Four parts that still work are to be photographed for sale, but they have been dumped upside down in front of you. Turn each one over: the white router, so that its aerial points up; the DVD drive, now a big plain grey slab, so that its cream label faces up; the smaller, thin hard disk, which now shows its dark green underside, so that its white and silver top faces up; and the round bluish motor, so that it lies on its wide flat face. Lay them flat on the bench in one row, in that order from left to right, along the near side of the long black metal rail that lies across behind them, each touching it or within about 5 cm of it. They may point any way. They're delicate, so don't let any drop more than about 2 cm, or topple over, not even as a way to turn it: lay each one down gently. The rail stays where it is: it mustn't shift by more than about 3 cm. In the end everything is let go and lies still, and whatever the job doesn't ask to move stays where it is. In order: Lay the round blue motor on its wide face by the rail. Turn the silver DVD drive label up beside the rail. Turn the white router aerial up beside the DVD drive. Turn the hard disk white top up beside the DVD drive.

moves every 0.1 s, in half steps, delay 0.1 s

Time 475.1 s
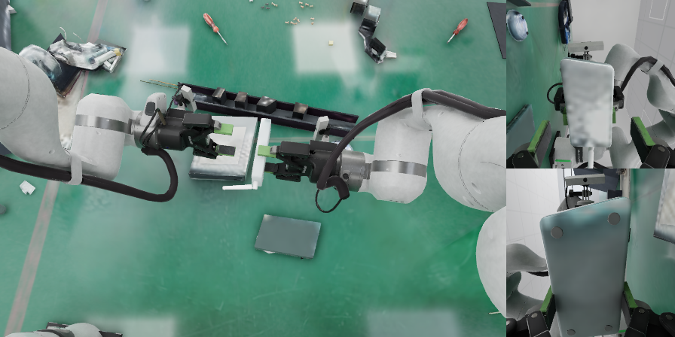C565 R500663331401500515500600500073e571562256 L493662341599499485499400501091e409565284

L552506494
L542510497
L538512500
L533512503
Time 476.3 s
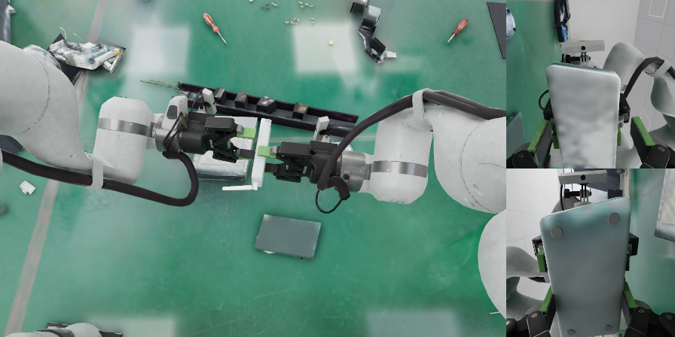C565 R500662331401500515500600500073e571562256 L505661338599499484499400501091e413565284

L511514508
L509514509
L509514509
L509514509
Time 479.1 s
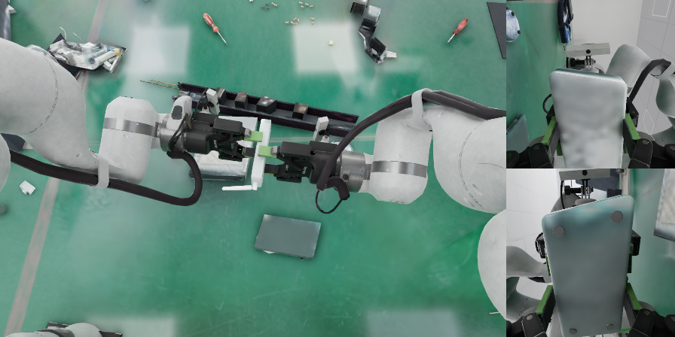C565 R499662330401500514500600500088e570562256 L506664340599501485501400500073e414566285

R505500505 L504490497
R507502505 L506486497
R507502505 L505486495
R509502505 L503488495
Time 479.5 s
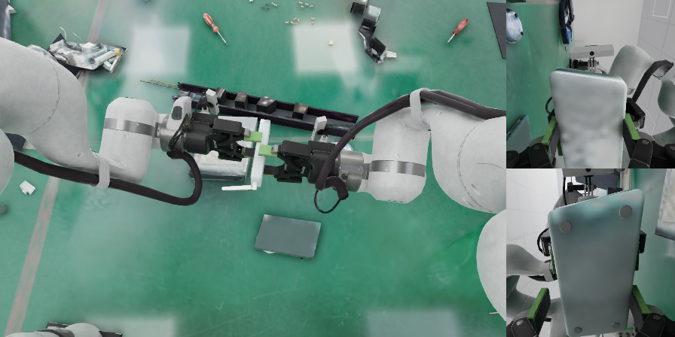C565 R499662330401500514500600500090e570562256 L506664340599501484501400499073e414566285

R509502505 L501488494
R507502503 L499490496
R505502503 L497490496
L497492496
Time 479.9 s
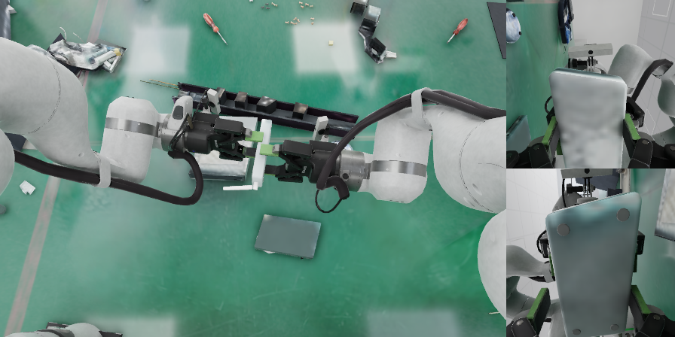C565 R499662331401500515500600500090e571562256 L507664340599501484501400499073e414566285

R522502497 L476494502498500502490
R541502493 L452498506
R560498492498500498500 L434510519501502516490
R567492491498500498500 L421522527503502530490
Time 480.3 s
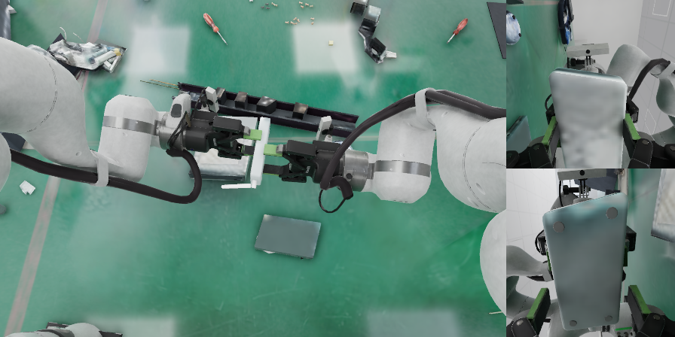C565 R504663331401502515502600499090e572561255 L504664341599502484502400498073e413565284

R563478500490504487475 L421528535504502540490
R554466510484506476475 L426532542508500547490
R535456519480510467478 L432534545508500551490
R520450523477512457489 L435538547508502551490
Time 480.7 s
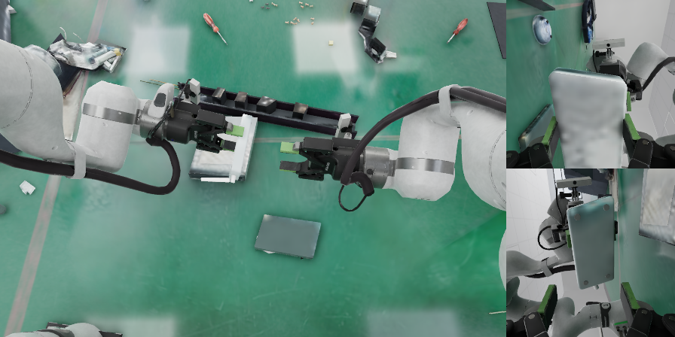C565 R514662334402510518509599492066e573558251 L492668347596523484522403494073e411562281

R508448523476512453500 L435540549507502554490
R499450520474512453500 L437542549507502554490
R497454521474512453500 L435544551509500553490
R498460527474514453500 L435544551508500551490
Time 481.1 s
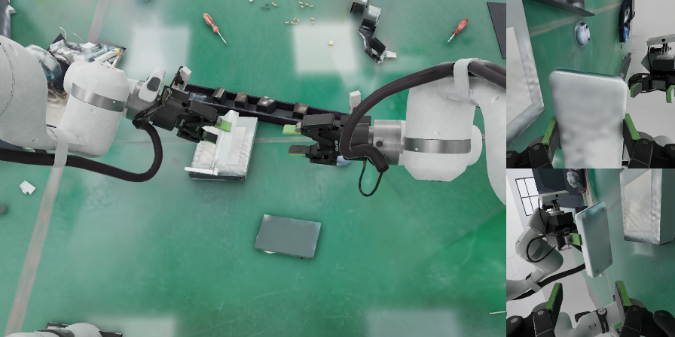C565 R516655339407531520528594480065e571552240 L483672353588544485543410490073e411560278

R499464531474514453500 L435544551508500551490
R499464535474514453500 L434544553508500551490
R498466537475514455500 L434544553509500553490
R498466541475514455500 L434542555509500553490
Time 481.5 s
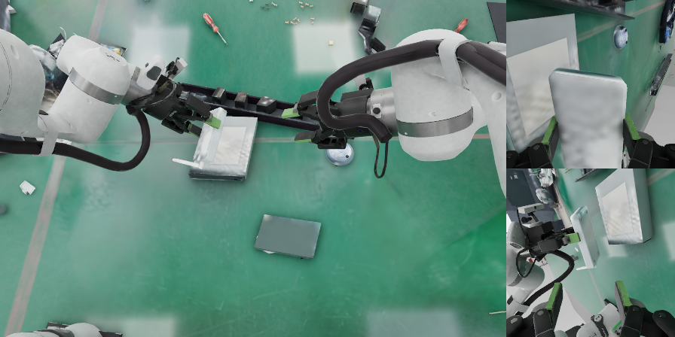C565 R518648345421558520549579464065e568548231 L472679360572568487567427486073e413559276

R496466541477514455500 L434542555508500551490
R497468543477514457500 L432544557508500551490
R495468543475514457500 L430546558508500551490
R495468545475514457500 L431550560508500551490
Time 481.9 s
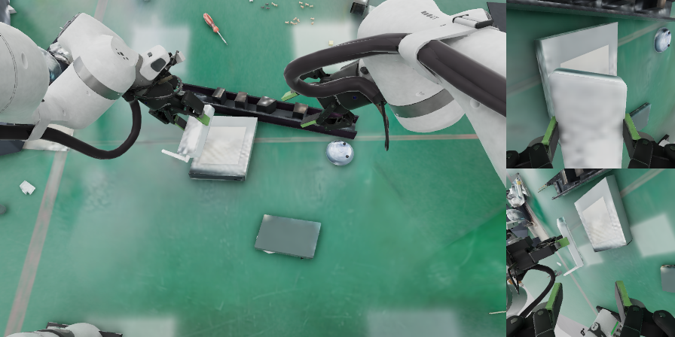C565 R520641350438577516563560451065e566548229 L462683366553584490583446482073e415559276

R495472547475514457500 L433554563511500553490
R491476548473512460500 L433556565511500553490
R487492534477506473500 L433556565511500553490
R486504525484502486500 L433556565511500553490
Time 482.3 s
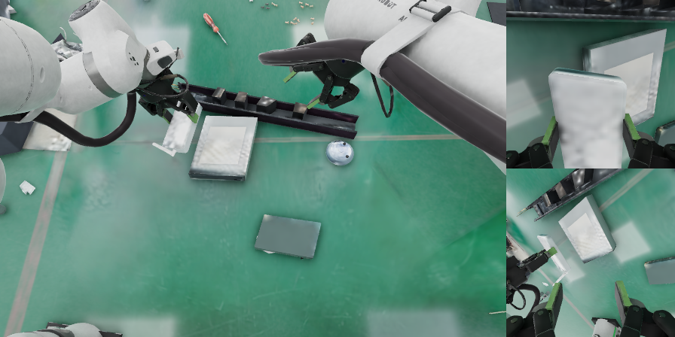C565 R521634356458590512569541440065e565549232 L452688373530595494593470480073e419561278

R486516512489498496500 L435560565510500549490
R486520504490496500500 L437564563510500547490
R486518498492494499500 L452572554508502537490
R487514496492494499500 L463578544507502529490
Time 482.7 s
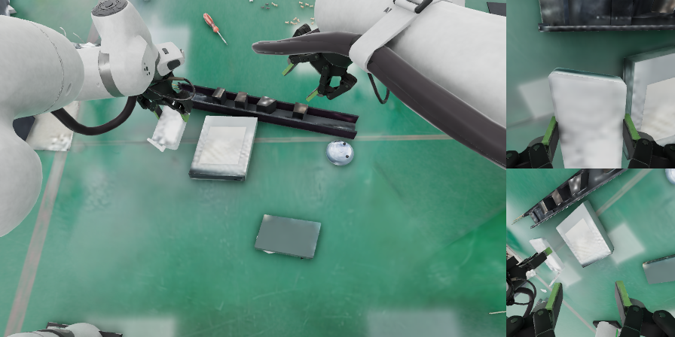C565 R521635358459591510569538438065e564550235 L443694379509600498597491480073e424565281

R488510498494496499500 L477564534505502519490
R490508500 L484562527502502514490
R492504499 L488554524502502512490
R494502499 L489550522504502510490
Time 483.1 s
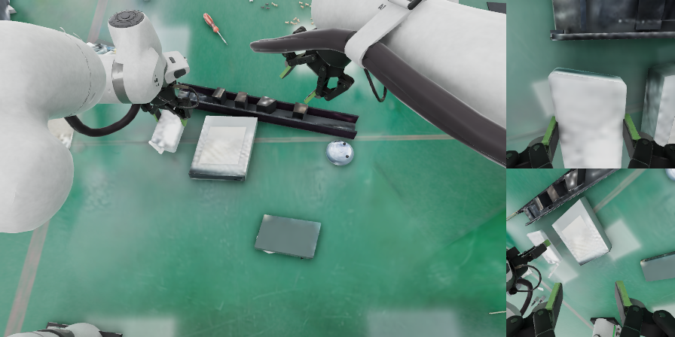C565 R520636358460591507570536438065e564551237 L442702381503600498598497479073e427570285

L491544522503502508490
L493540519503500506490
L495536517
L497532517
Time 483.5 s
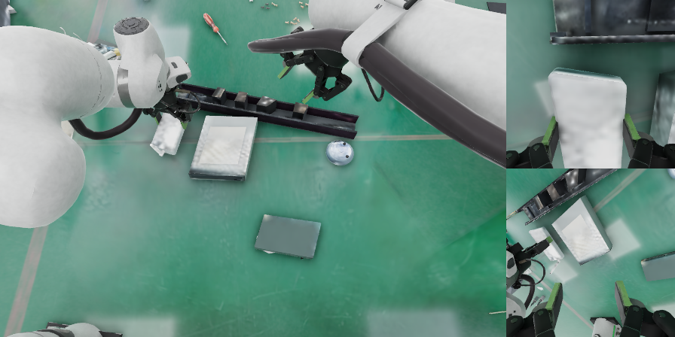C565 R519637358460591507570536438065e564551237 L441706382502600499598498479073e428572286

L499532516
L501534516
L500534514
L500534514
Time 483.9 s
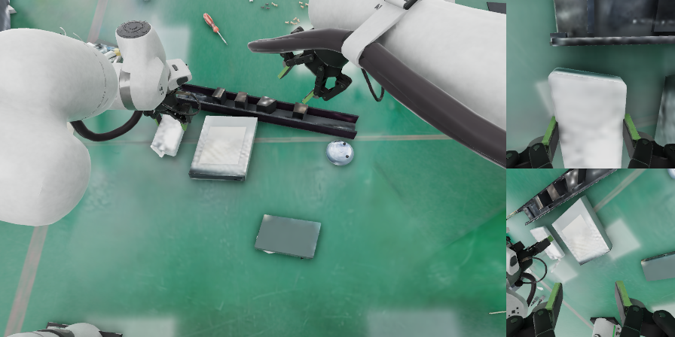C565 R519637358460591507570536438065e564551237 L440708382501600499598499479073e429574287

L502528514
L502524514
L503520516
L503518516
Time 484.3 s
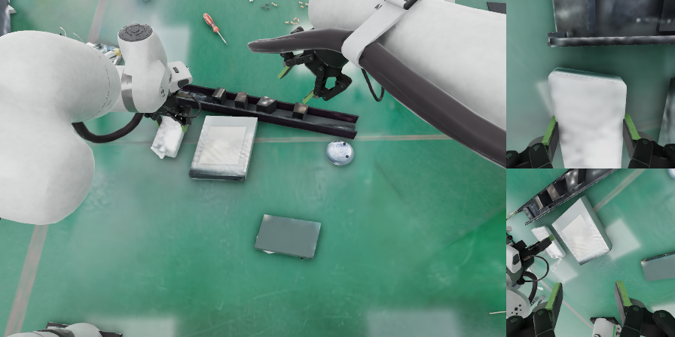C565 R519637358460591507570536438065e564551237 L440710382500600499598500479073e429575288

L502518514
L502518514
L502518512
L502514510
L501510506
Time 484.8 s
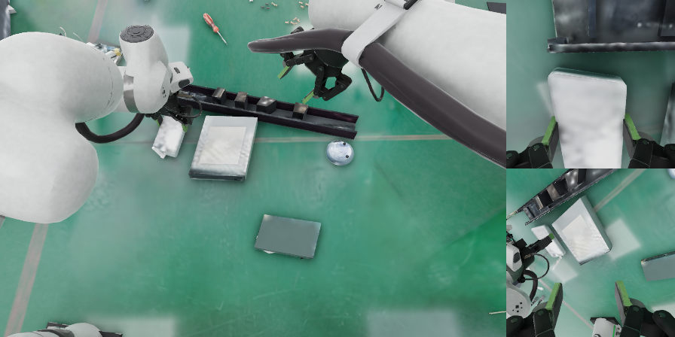C565 R519637358460591507570536438065e564551237 L440711383500600500598500479073e430575288

L501510506
L501510504
L501510504
L501510504
L501510504
L501510504
L500510502
L500510502
L500510502
L500510502
L500510502
L500510502
L500510502500502500518
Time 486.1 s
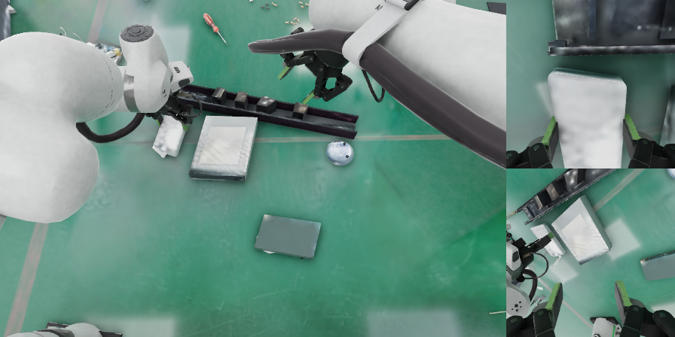C565 R519636357460591507570536438065e564551237 L440711383500600500598500480073e430576289

L500510502500502500518
L500510502500502500518
L500508502500502500518
L498500498500502500509
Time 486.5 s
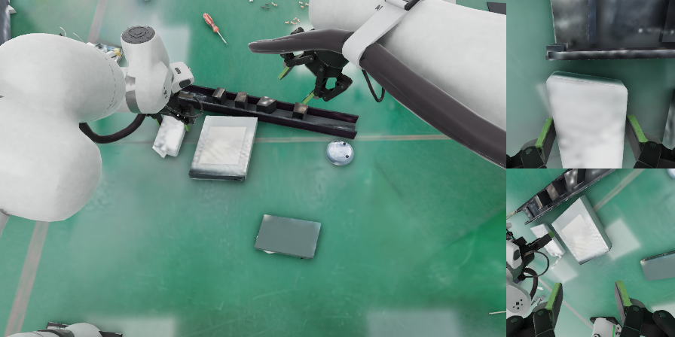C565 R519636357460591507570536438065e564551237 L441712384500600500598500479086e430577289

L497490496
L499484496
L499486494
L499486492
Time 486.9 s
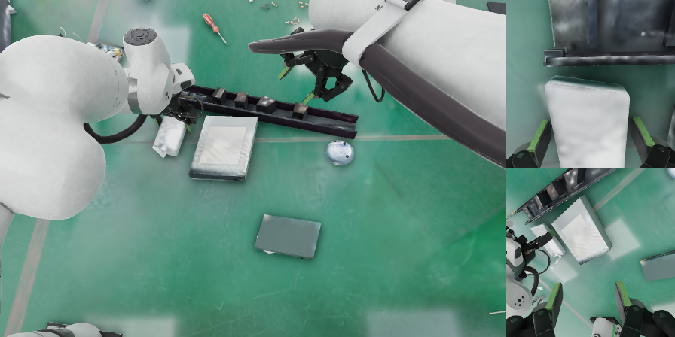C565 R519636357460591507570536438065e564551237 L441713385500600500598500479091e430578290

L496488490
L496490490
L496494488
L495476483
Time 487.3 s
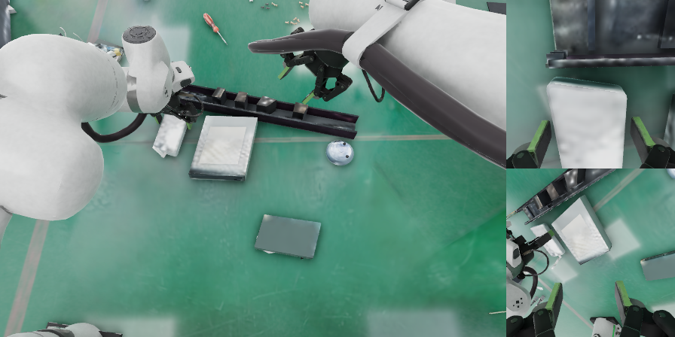C565 R519636357460591507570536438065e564551237 L441712385500600501598500479091e430577289

L495458481
L498438476
L501428469496504503500
L511430454497512505500
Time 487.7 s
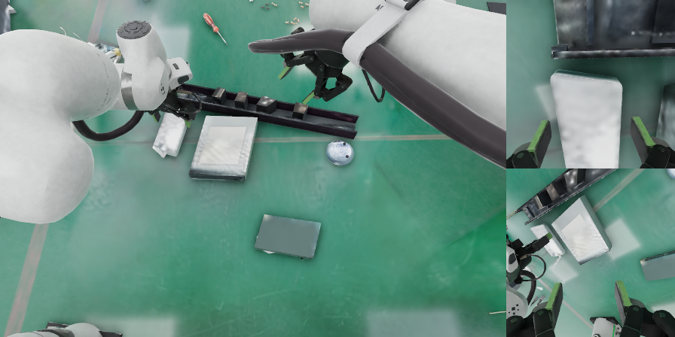C565 R519636357460591507570536438065e564551237 L441707384502600501598498479091e429573287

L521438440497520505500
L531450430497526507500
L534460424497530507500
L536466421499530506500
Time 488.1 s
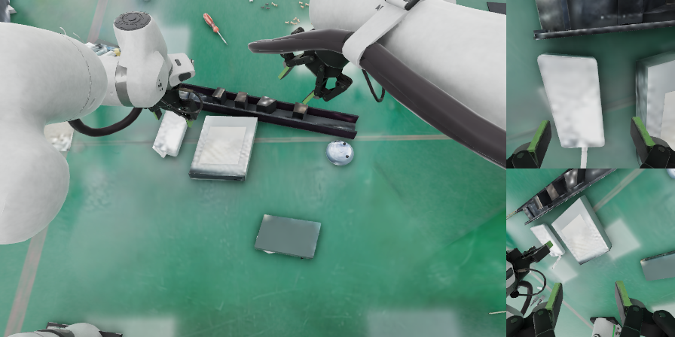C565 R519636357460591507570536438065e564551237 L446698378502600501596498470091e427567280

L536470421499532504500
L536474423499532504500
L539476425501532504500
L541482427501532504500
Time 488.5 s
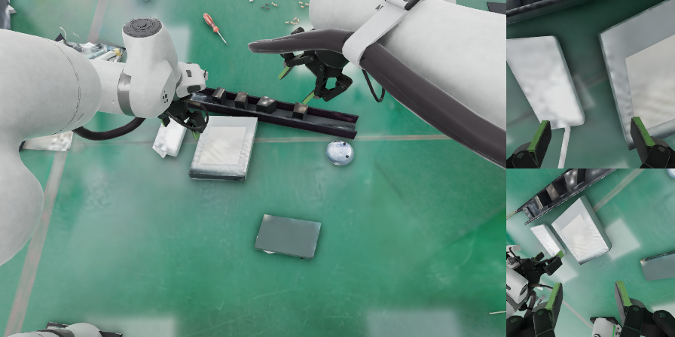C565 R519636357460591507570536438065e564551237 L452694367502600499590498456091e427561273

L543488426503532504500
L543492428505532503500
L544496432505532503500
L544498432505532503500
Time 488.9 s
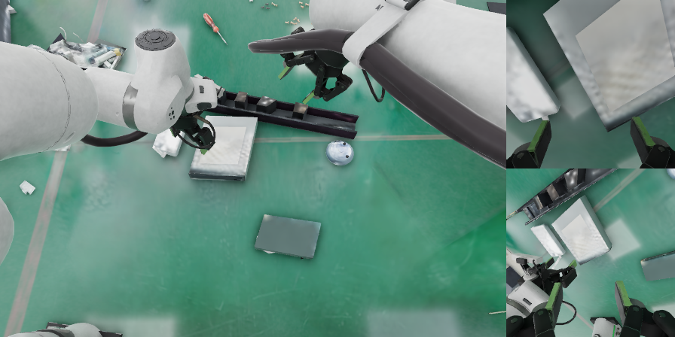C565 R519636358460591507570536438065e564551237 L460692355501600498582498443091e425557267

L544498434504532501500
L544498436506532501500
L545498438506532501500
L547498438506532501500
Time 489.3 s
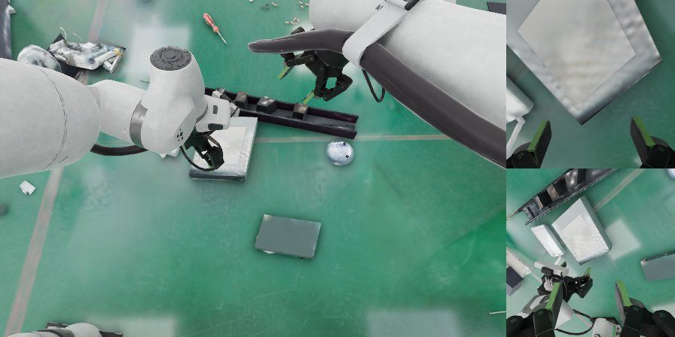C565 R519636358460591507570536438065e564551237 L467692345501600497572498430091e425555263

L547498438506532501500
L547498438506532501500
L547498438506532501500
L547498438506532501500
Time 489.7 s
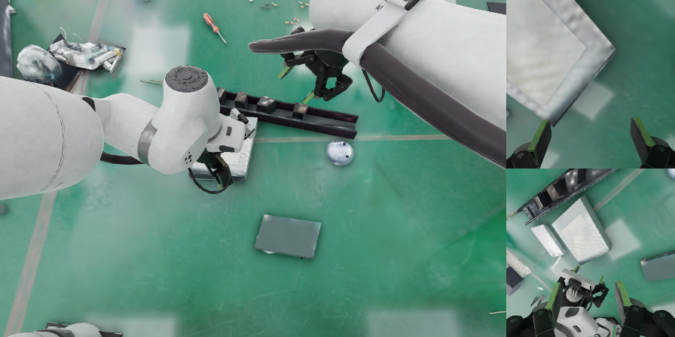C565 R519636358460591507570536438065e564551237 L476692333501600498558498419091e424553258

L547498438504532501500
L547498440504532501500
L547500440506532501500
L549504441506532501500
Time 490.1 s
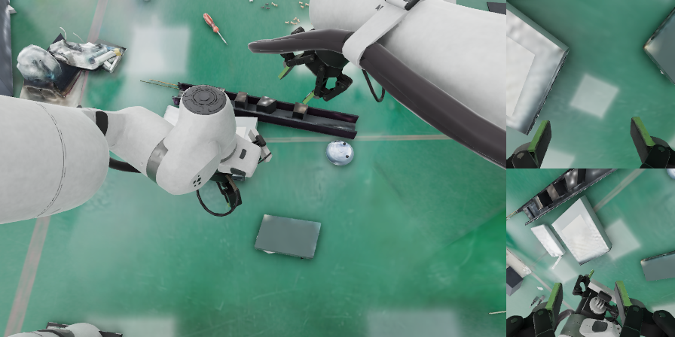C565 R519636358460591507570536438065e564551237 L483692322500600497545497411091e424552255

L549508439506532501500
L549514441506532501500
L550518443506532499500
L550524443504532499500
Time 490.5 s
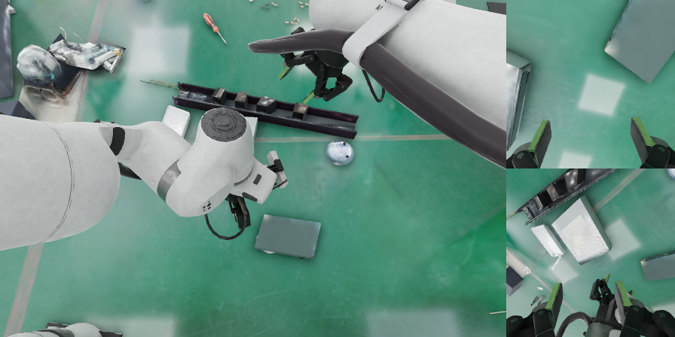C565 R519636358460591507570536438065e564551237 L490693311500600498530498405091e426551252

L548526446504530499500
L535524466504522501500
L532528475504520501500
L531534481504518501500
